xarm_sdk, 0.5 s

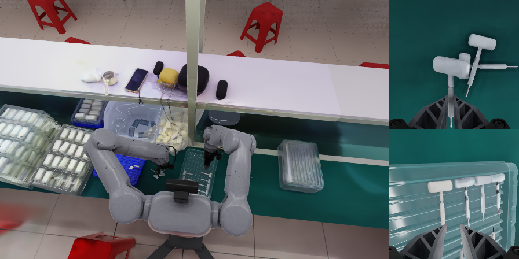R 319 -99 70, -52 7 -85, -83 19 52, 13. L 299 161 56, 1 0 -100, 25 97 0, 5. Camera -106 -47 1334, 48 3 -88, 10 -100 1
right.set_servo_cartesian([318.6, -99.2, 70.4, 148.6, -2.0, -101.5])
right.set_gripper_position(135)
left.set_servo_cartesian([299.5, 161.0, 56.4, 179.8, 0.3, 165.7])
left.set_gripper_position(47)

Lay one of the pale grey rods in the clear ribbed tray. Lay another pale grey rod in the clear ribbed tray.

right.set_servo_cartesian([320.7, -162.3, 71.1, 156.4, -1.6, -104.7])
right.set_gripper_position(132)
left.set_servo_cartesian([281.0, 113.0, 65.5, 183.2, 1.2, 146.6])
left.set_gripper_position(0)
